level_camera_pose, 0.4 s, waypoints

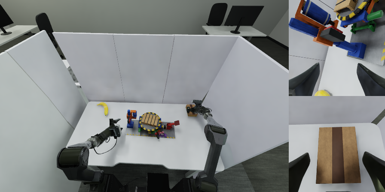R 452 890 653, 2 78 62, 100 1 -4, 99. L -190 800 451, 44 45 77, 19 80 -58, 69. Camera 944, 0 73 68, 100 0 0
R613723413502578562600501496099 L453700363544545577519580442069

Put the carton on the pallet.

R613727416502579561600500497100 L453700363544545578519580443070
